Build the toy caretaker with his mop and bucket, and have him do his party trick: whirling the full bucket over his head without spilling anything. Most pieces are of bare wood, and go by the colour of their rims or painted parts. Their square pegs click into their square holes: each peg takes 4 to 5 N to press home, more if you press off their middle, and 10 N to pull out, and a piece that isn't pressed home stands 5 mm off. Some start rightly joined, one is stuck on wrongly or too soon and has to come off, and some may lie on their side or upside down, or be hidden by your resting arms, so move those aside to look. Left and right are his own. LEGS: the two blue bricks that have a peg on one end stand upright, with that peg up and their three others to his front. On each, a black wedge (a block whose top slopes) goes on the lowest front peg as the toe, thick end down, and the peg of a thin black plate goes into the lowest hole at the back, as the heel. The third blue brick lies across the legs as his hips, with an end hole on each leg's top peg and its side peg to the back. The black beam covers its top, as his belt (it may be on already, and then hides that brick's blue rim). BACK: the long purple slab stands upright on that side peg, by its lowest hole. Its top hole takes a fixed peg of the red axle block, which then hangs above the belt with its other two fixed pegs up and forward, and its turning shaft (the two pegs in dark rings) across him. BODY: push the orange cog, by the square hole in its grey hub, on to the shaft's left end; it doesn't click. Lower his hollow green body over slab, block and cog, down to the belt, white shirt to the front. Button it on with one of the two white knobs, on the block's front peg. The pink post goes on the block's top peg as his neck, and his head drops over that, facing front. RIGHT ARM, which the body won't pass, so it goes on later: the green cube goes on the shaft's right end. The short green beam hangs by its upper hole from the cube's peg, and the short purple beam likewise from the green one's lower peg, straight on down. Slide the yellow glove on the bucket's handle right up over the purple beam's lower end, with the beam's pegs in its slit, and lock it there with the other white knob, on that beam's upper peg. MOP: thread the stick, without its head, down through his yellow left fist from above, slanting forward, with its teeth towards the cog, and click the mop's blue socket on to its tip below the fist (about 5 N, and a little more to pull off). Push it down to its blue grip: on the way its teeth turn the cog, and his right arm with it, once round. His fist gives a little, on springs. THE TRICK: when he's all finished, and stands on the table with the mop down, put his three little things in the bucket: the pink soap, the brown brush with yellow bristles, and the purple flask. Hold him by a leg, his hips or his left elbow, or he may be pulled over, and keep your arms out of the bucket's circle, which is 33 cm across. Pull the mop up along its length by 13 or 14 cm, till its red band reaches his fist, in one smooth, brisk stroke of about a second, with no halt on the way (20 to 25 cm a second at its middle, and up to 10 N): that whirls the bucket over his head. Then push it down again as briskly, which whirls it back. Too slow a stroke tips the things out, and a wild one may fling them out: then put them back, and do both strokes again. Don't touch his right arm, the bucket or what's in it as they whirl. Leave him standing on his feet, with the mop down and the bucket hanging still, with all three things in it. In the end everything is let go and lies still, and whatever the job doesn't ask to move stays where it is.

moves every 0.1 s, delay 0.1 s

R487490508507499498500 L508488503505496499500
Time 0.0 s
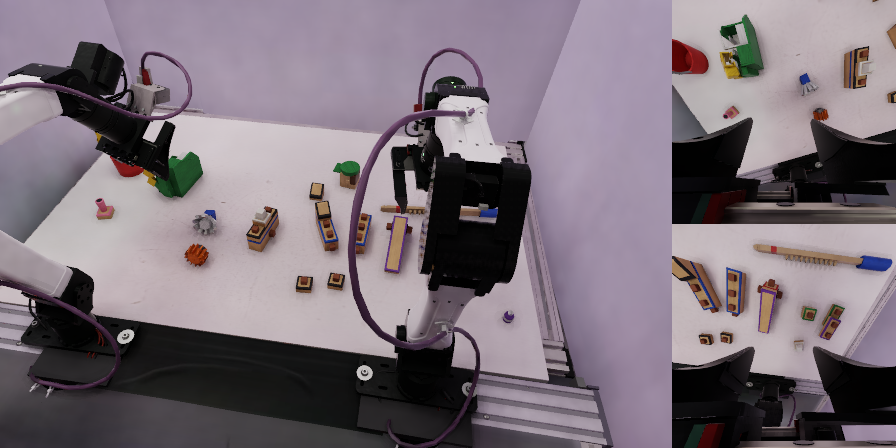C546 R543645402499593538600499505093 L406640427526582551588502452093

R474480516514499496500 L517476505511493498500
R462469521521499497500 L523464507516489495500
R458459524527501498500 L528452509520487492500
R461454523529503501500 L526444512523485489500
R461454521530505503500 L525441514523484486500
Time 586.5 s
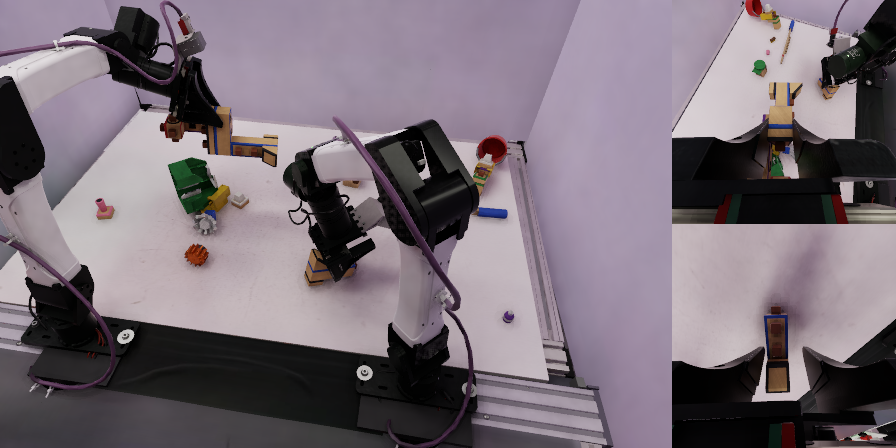C546 R500676389528596508536498407061 L445619440593537507510493401031

R502510509
R502510509
R503510508
R503508508
R503505507
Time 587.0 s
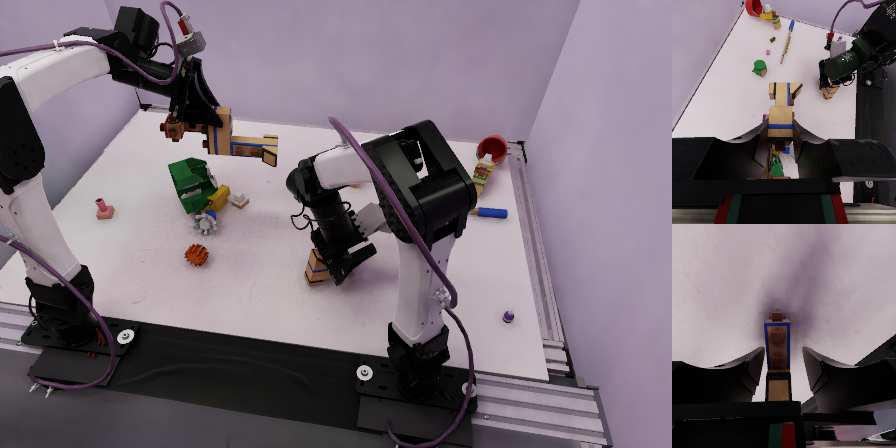C546 R501679390528595509536498407061 L445619440593537507510493401031

R502502506
R501501506
R501500505
R501500505
R502500505
R502500505
R502500505
R502500505
R502500505
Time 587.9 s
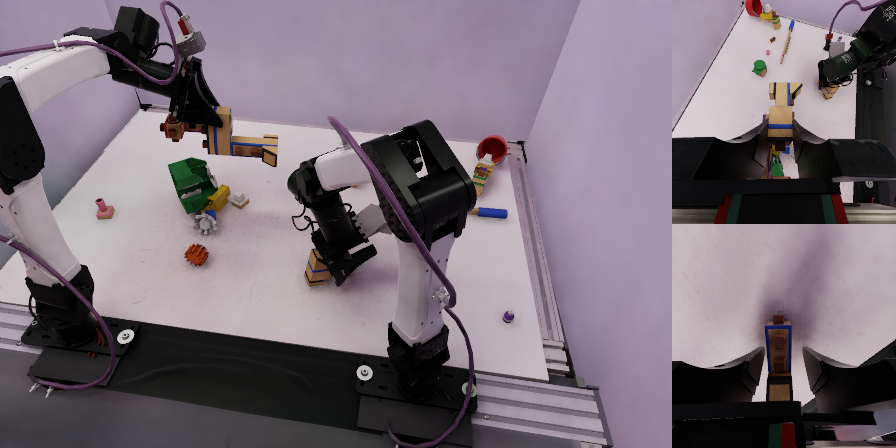C546 R501680390528596510536499407061 L445619440593537507510493401031

R501500504
R500500503
hold
hold
hold
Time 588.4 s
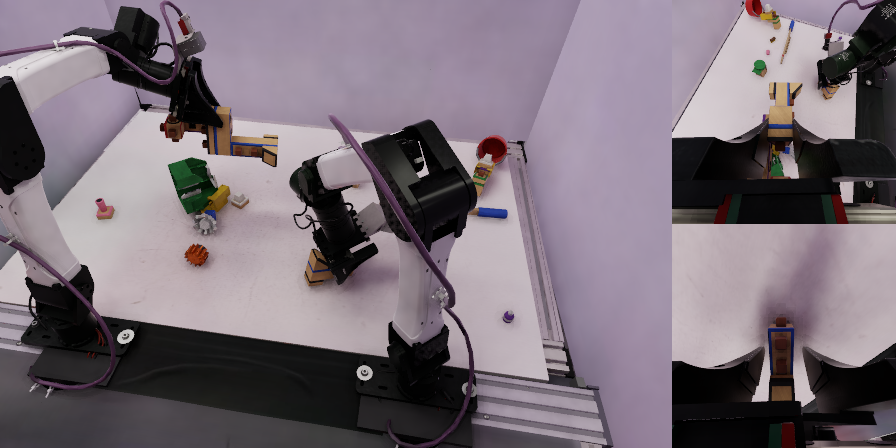C546 R502680391528596510537499407061 L445619440593537507510493401031

R500500501500500500460
R500500500500500500460
R499500501500500500469
R500499500500500500489
R500499500500500500489
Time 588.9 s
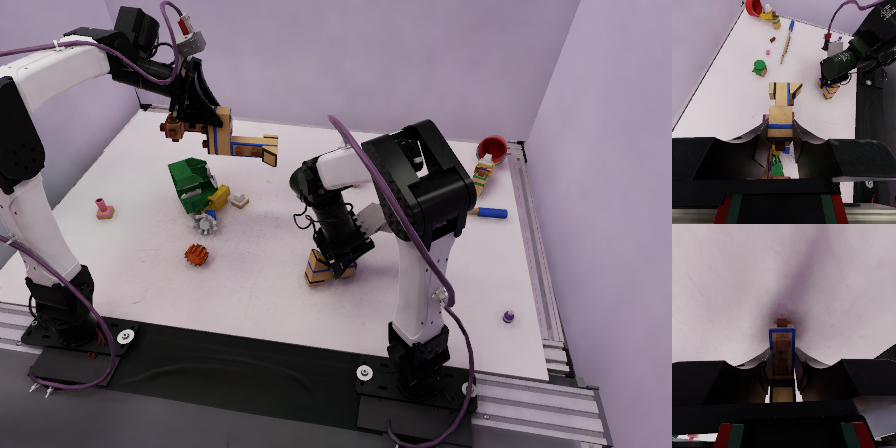C546 R502680391528596510537499407031 L445619440593537507510493401031

R500499500500500500489
R499487501
R499476501
R503462504501498500490
R506450508503497501490
R510443510504496501490
R518443511506493500490 L510500491500504500490
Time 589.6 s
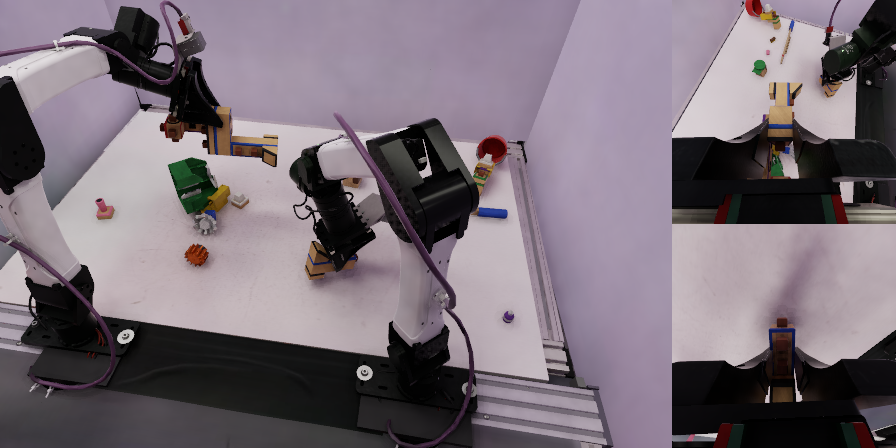C546 R503671394527596511538500408031 L445619440593537507510493401031

R524448511506491498490 L521500483500507500490
R529452511506489497490 L529500476500511500490
R522463509505490497490 L526500478500509500490
R521461510506488497490 L525500477500509500490
R522459510507486496490 L524500477500509500490
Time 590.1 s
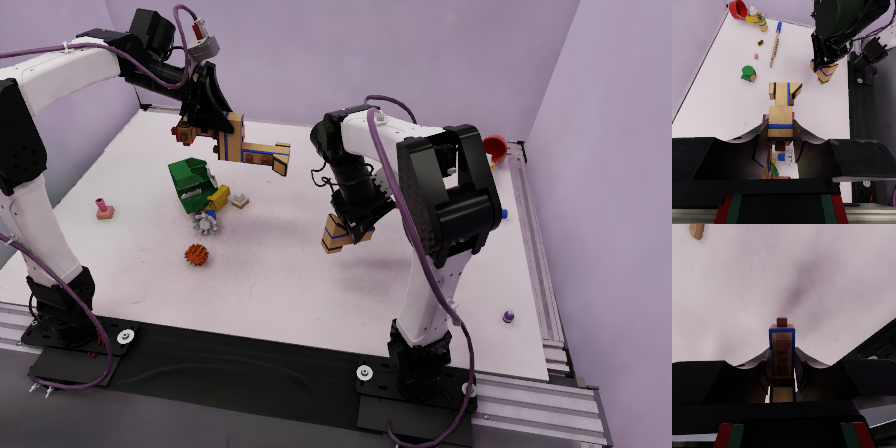C546 R511659398528594518545503411031 L453619434593537498501492400031

R525454512509485496490 L528500472500511500490
R526449516511481495490 L522500478500509500490
R523448516512477494490 L513499487500505500490
R517452517511474493490 L503499497
R511456518511473492490
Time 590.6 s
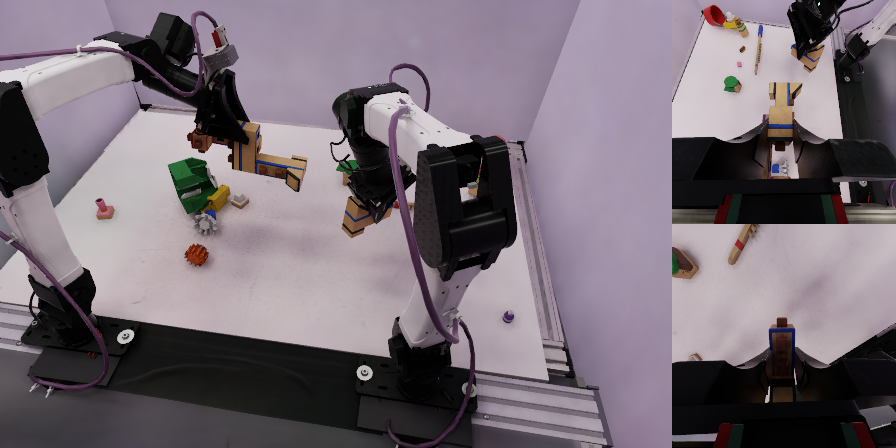C546 R521646402529591530563505423031 L461619426592537488490492401031

R504460521511472492490
R500461524512471492490
R497462527513471493490
R495461528515472494490
R492461529515472494490
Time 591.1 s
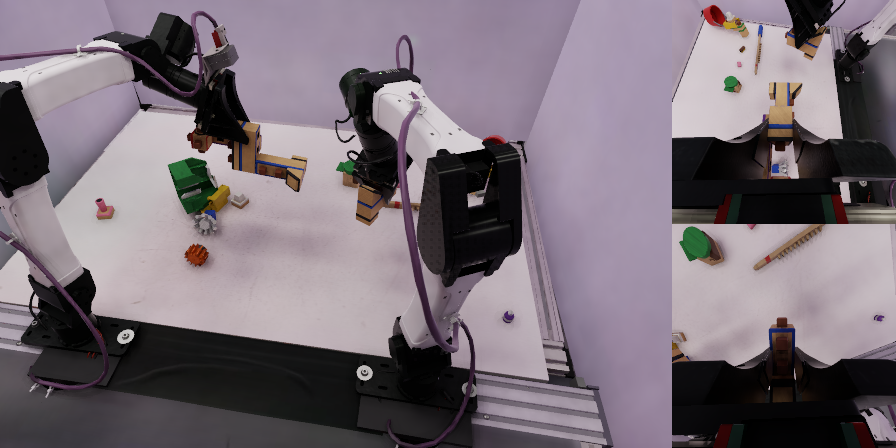C546 R522639406526587542585500448031 L461619426592537488490492401031

R488460529516472494490
R485459530517472495490
R482459531517472495490
R481458530517472495490
R478455531518471495490
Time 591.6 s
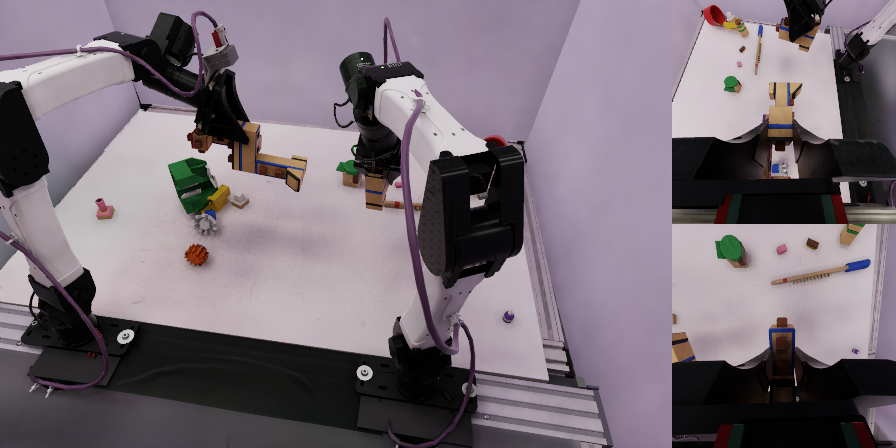C546 R522634412522582553596493472031 L461619426592537488490492401031

R476454531519471494490
R475454530519471494490
R475452530520471493490
R475449530520471493490
R475447529521472493490
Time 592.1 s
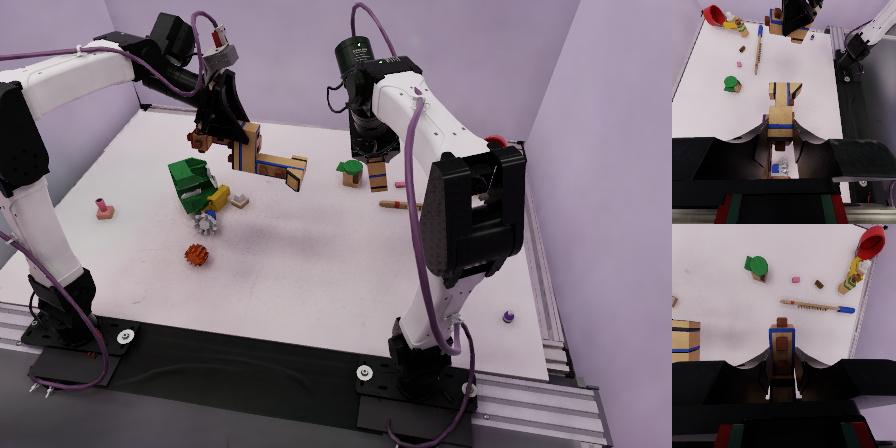C546 R518626420513574566598480503031 L461619426592537488490492401031

R474445528522473492490
R474445528522473492490
R473444527522473491490
R473442526523474491490
R472442526524474491490
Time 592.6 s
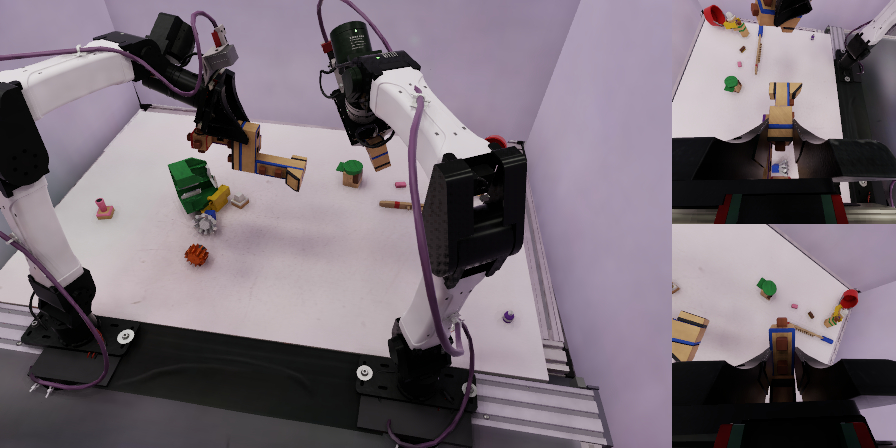C546 R515618427504565576589464526031 L461619426592537488490492401031

R471444524524474490490
R472445523524474490490
R471446522525475490490
R470448520525475490490
R468452518525475490490
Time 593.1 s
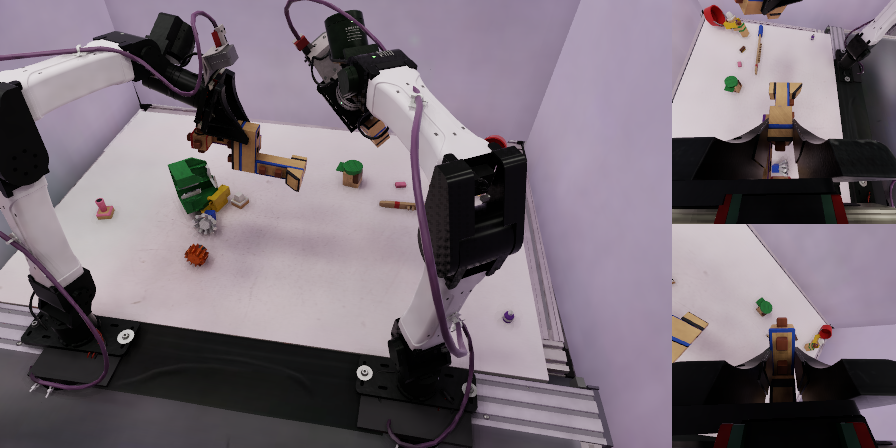C546 R510611433494555584572444541031 L461619426592537488490492401031

R468458514524475489490
R467464511524475489490
R466466510524475489490
R465470508525475489490
R464472506525475490490
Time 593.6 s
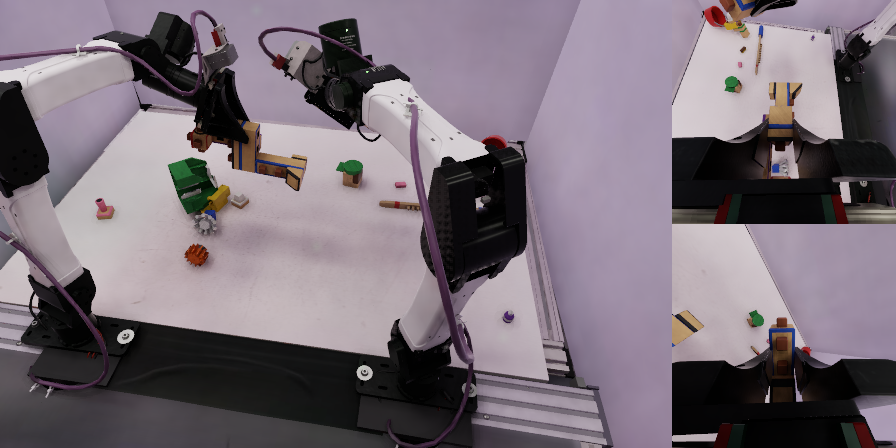C546 R503611437484546587548427548031 L461619426592537488490492401031

R463477502526474490490
R463479500526474491490
R462479496527474491490
R462478494528474492490
R462477491529474492490
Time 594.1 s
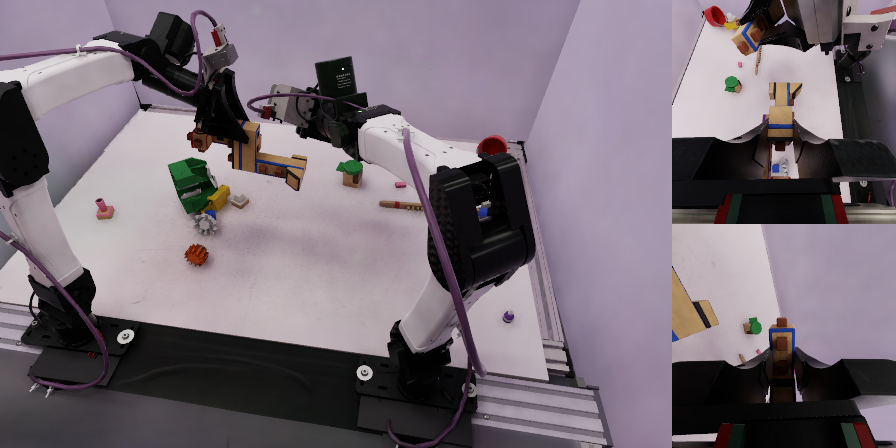C546 R497620436472542586523415548031 L461619426592537488490492401031

R464476488530475493490
R465474485531475493490
R465473482531475493490
R467471480531476494490
R469468480530478496490
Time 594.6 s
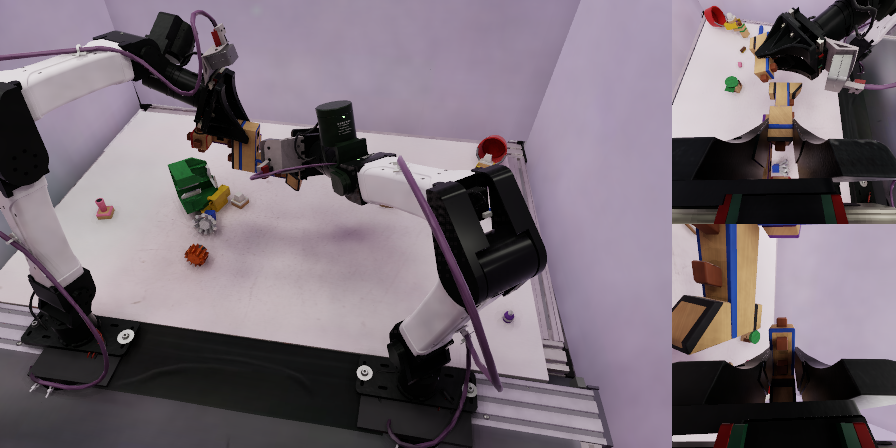C546 R490630430456534583493407535031 L461619426592537488490492401031

R473465482528481498490
R471462486523484501490
R469464489518486503490
R468465492515488505490
R471468494513490506490
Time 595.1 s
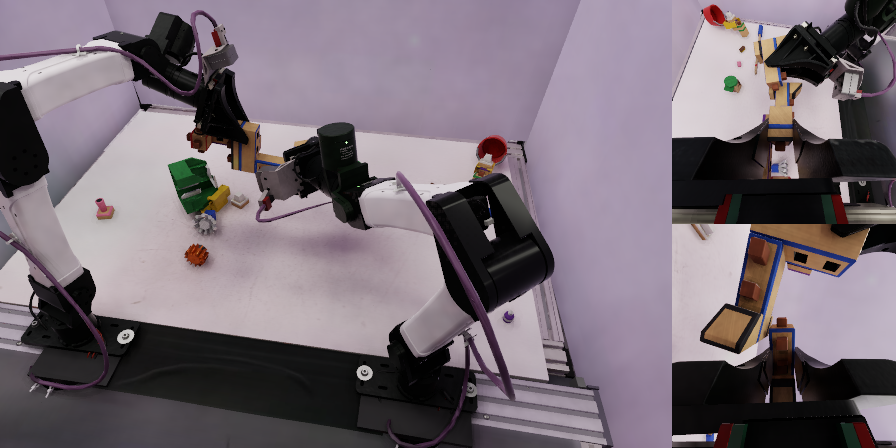C546 R485629427448525582483403519031 L461619426592537488490491401031

R475471496511492506490
R476473496510493505490
R476473496510493506490
R475473495509493506490
R476473495508492507490 L502500499
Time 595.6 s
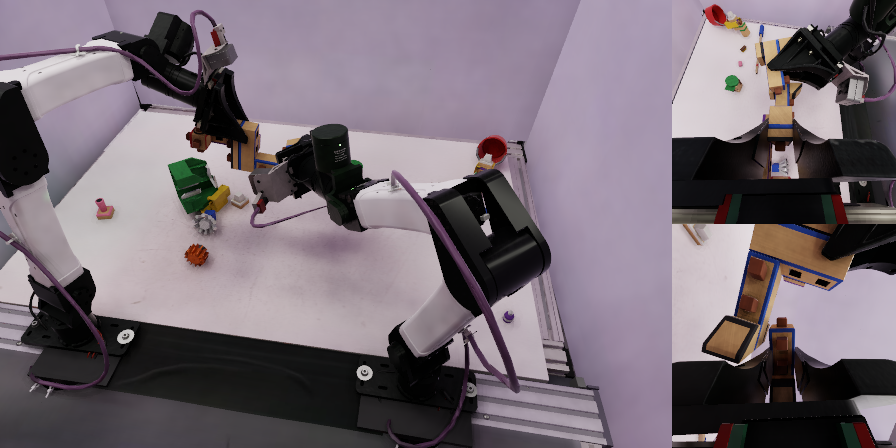C546 R483628427449523583481403515031 L460619426592537489491492401031

R476473494508491507490 L502500498
R477473494508491507490 L502499498
R481473496507492507490 L502499498
R482473496507493507490 L502499498
R482473496507493507490 L502500498
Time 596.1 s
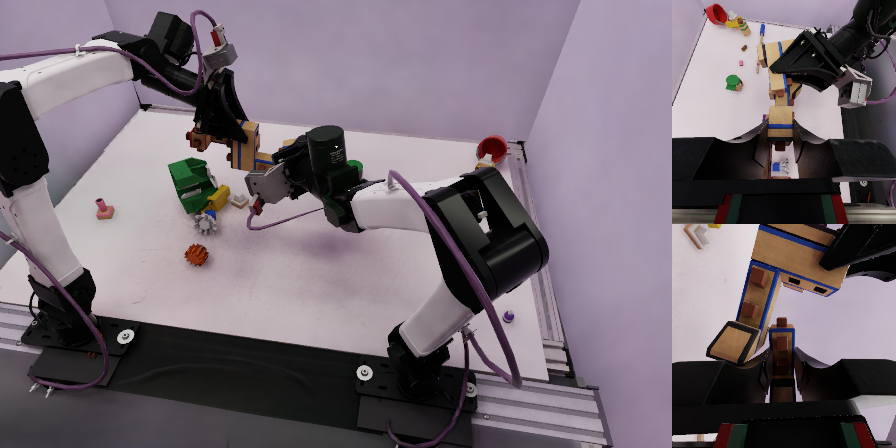C546 R481628427447523582480403514031 L460619427592537489491492401031

R482473496507493507490 L502500498
R483473497507493507490 L502500498
R484473497507493507490 L502499498
R485473498507494507490 L501500498
R488473499507495507490 L501500498
R488473499507495507490 L501500497
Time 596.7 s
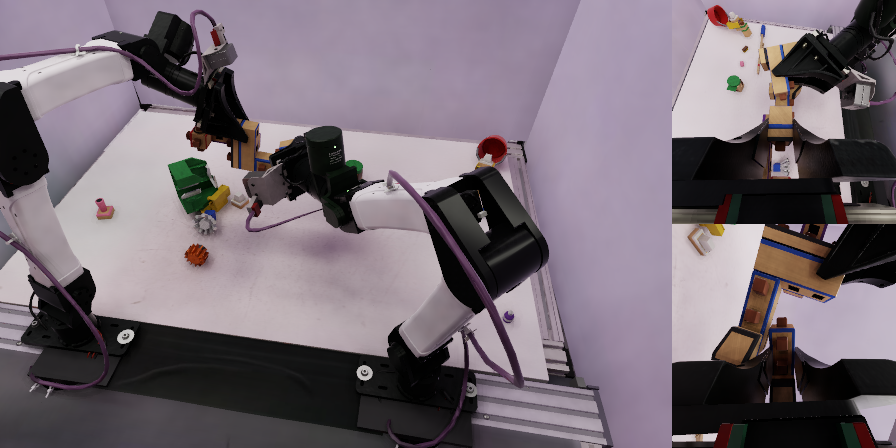C546 R479628426446522581481403514031 L460619427592537489491493401031

R489473499507495507490 L501500497
R489473499507495507490 L502500497
R489473499507495507490 L501500497
R489473499507496507490 L502500497
R490473500507496507490 L501500497
R490473500507496507490 L501500497
R490473500507496507490 L501500497
R490473500507496507490 L501500497
R490473500507496507490 L502500497
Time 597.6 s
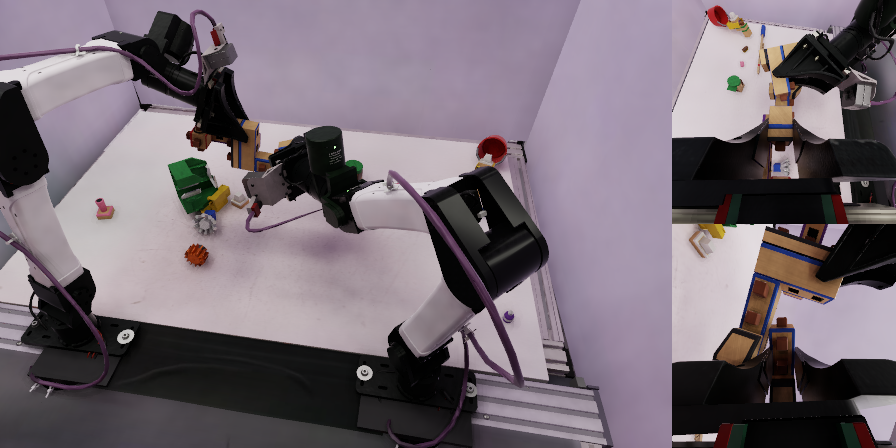C546 R479628426445522580481403513031 L460619427592537489491493401031

R491475500507496506490 L501500497
R493478500506497505490 L501500497
R496486499503499504490 L501501497
R498493499 L502500497
R499495499 L502500496
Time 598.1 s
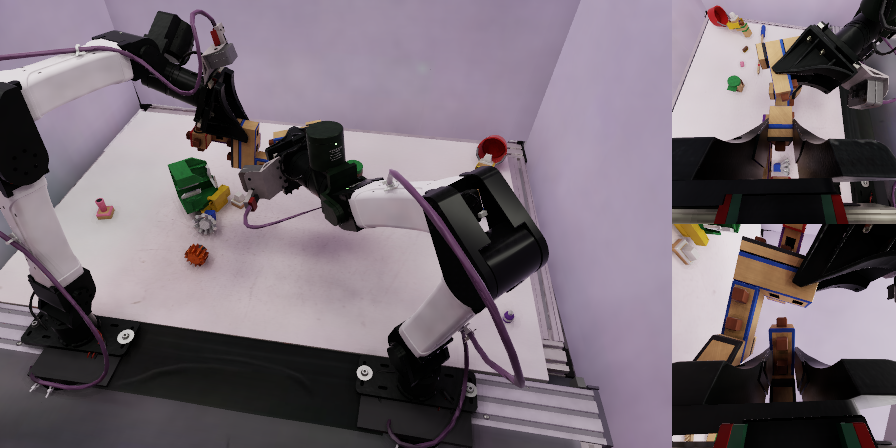C546 R476623426441516579484402508031 L460619427592537489491493401031

R500495500 L501501497
R501495500 L501501497
R500495500 L501501497
R498493502502499503490 L501500497
R496491503503498504490 L500500498
R494489505504498504490
R493488506505498505490 L500500498
R494488505504499504490 L500502497
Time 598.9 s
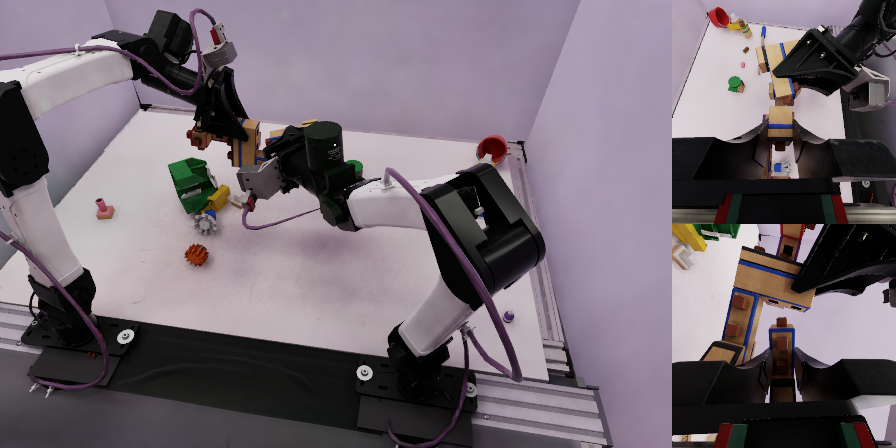C546 R474622427439513578486401506031 L461618427592537489491494401031

R494489504503499504490 L500503497
R495490502502499503490 L500504497
R494491501502500502490 L500503497
R493494500 L500503497
R493495500501499502490 L500503497
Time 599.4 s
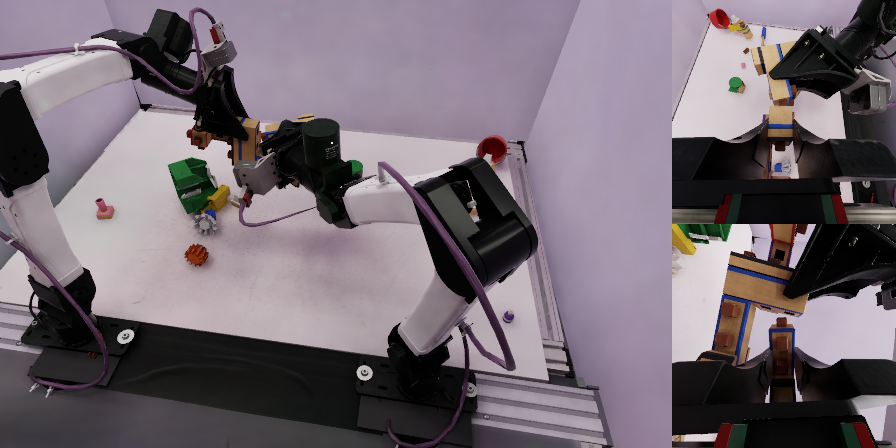C546 R472620427438510578488401503031 L461618427592537489491494401031

R494495500 L501503496
R495494500 L501503496
R494493500501499502490 L502503495498502500490
R493493499 L502503495
R493493498501498502490 L502503496
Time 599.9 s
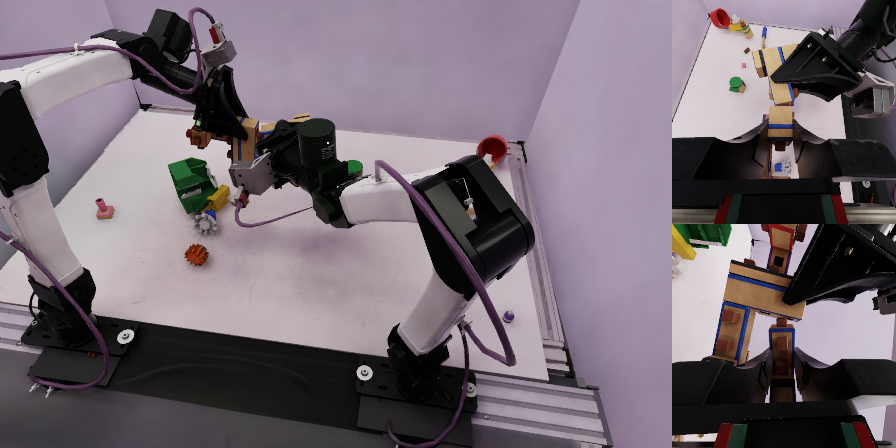C546 R471620428438510578488401503031 L460618428593537490492494401031

R494493498501498502490 L502503496
R494493498501498502490 L502503495
R494493498501498502490 L502503496
R494493498501498502490 L502503496
R494493498501498502490 L502503495
R494493498501498502490 L502503495
R494493498 L502503495
R495494498 L502503495
R495494498 L503503495
R495494497 L503503495
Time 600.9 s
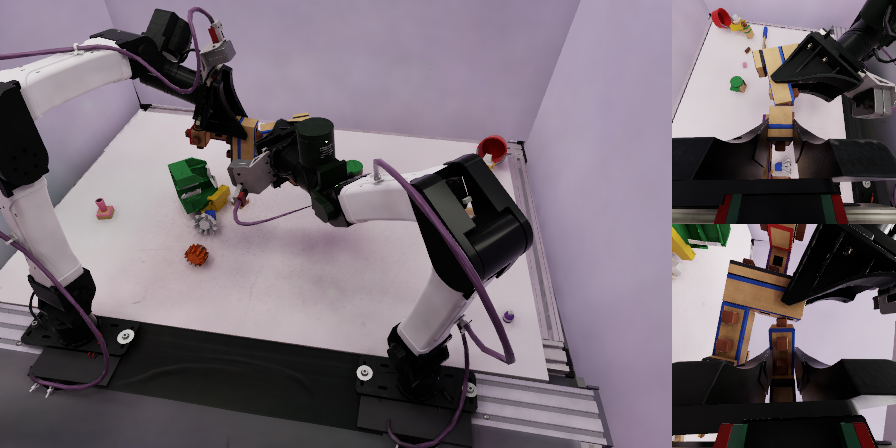C546 R471620428438510578488401503031 L460618428593537490492494401031

R495494497 L503503495
R495495497500497502490 L502504494
R495497497499496502490 L502504494
R496495498500496502490 L502505494497502500490
R496494499500496502490 L502505493497502501490
R497492500501496502490 L502505493497502501490
R497491500501496502490 L502505492496502501490
R497491500502496502490 L502505492497502501490
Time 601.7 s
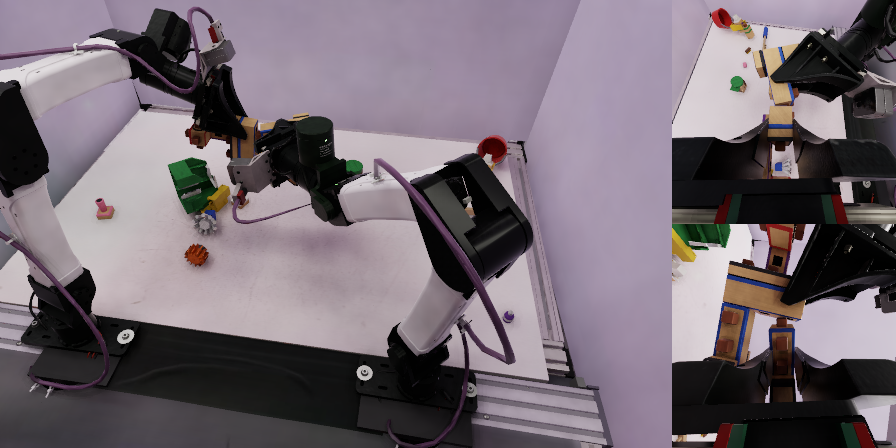C546 R470620428438510578489401505031 L460617428593537490492494400031

R497491500502496502490 L502505492496502501490
R497492500502496502490 L502506492496502501490
R497492500502496502490 L502505492496502501490
R497491499502496502490 L502506492497502501490
R497491499502496502490 L502506492497502501490
R497491499502496502490 L502506492497502501490
R497491499502496502490 L502506492496502501490
R498492499502497502490 L502506492496502501490
R497492499502497502490 L502506492496502501490
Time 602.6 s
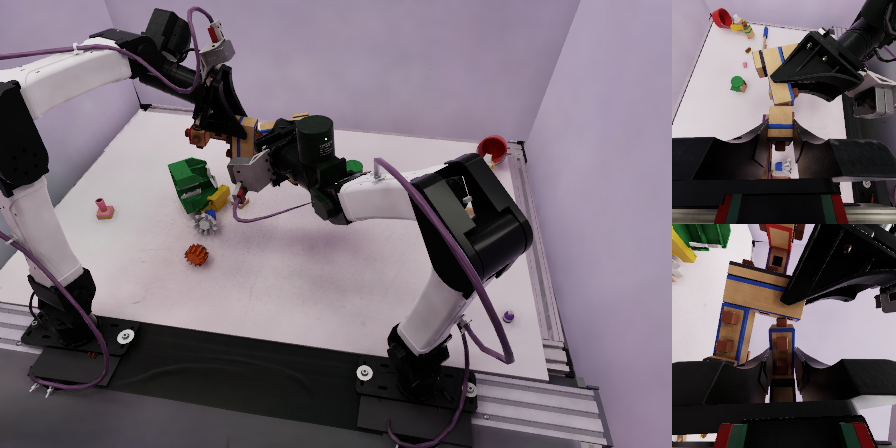C546 R470620428437511577489401505031 L460617428593537491492494400031

R498492499502497502490 L502506492496502501490
R498492499502498502490 L502506492497502501490
R494494496502495501490 L503504493498502500490
R490496493502494501490 L504503494
R491493496503494501490 L504504493498503500490
